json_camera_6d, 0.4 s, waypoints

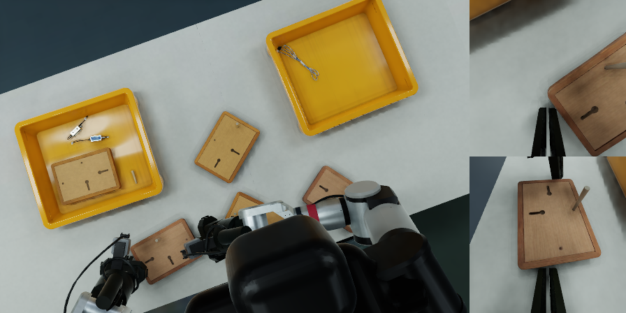R -91 235 1269, -57 24 78, -34 -94 4, 0. L -295 288 1264, 4 -27 96, 100 9 -2, 0. Camera 1294, -1 -5 -100
{"right": {"position": [-0.091, 0.235, 1.269], "rotation": [-0.744, 0.246, -0.621, -0.344, -0.938, 0.040], "gripper": 0.000}, "left": {"position": [-0.295, 0.288, 1.264], "rotation": [0.084, -0.959, -0.272, 0.996, 0.091, -0.015], "gripper": 0.000}}

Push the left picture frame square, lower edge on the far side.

{"right": {"position": [-0.081, 0.239, 1.248], "rotation": [-0.740, 0.250, -0.625, -0.351, -0.936, 0.041], "gripper": 0.000}, "left": {"position": [-0.307, 0.278, 1.249], "rotation": [0.156, -0.948, -0.276, 0.986, 0.166, -0.013], "gripper": 0.000}}
